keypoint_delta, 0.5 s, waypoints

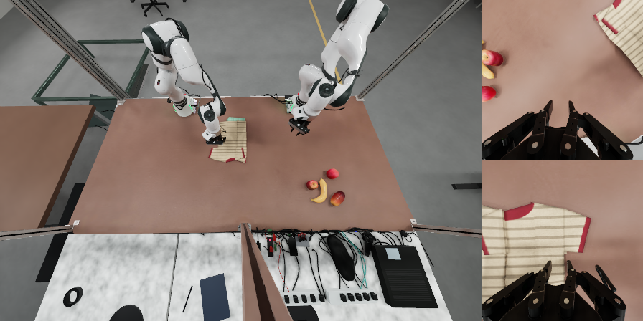R -182 993 519, -1 100 0, -100 -1 0, 38. L 375 807 508, -1 100 1, -74 -2 68, 39. Camera 1040, 0 94 35, 100 0 0

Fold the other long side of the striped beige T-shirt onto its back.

R500500500495500500504500500 L516490499508501496499499501
